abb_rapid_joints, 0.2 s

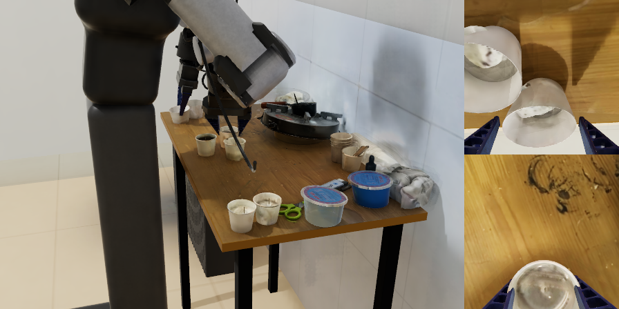R joints -49 -21 74 -111 -29 71 -65, 226 111 40, 17 47 -87, 94 -34 0, 51. L joints -33 89 -69 -125 69 61 43, 139 344 40, -18 2 -98, -9 -100 0, 72. Camera -120 -1130 512, 25 89 -39, 96 -28 0
T_ROB_R: MoveAbsJ [-48.6,-21.2,74.5,-110.9,-29.3,70.8,-65.0], vmax, fine, tool0;
T_ROB_R: g_MoveTo 51.3;
T_ROB_L: MoveAbsJ [-32.6,88.8,-68.7,-124.7,68.8,61.0,43.4], vmax, fine, tool0;
T_ROB_L: g_MoveTo 71.7;

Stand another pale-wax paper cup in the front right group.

T_ROB_R: MoveAbsJ [-50.1,-21.5,72.8,-114.2,-31.0,74.3,-64.1], vmax, fine, tool0;
T_ROB_R: g_MoveTo 41.0;
T_ROB_L: MoveAbsJ [-33.5,91.5,-67.6,-127.4,70.9,61.6,43.4], vmax, fine, tool0;
T_ROB_L: g_MoveTo 72.3;
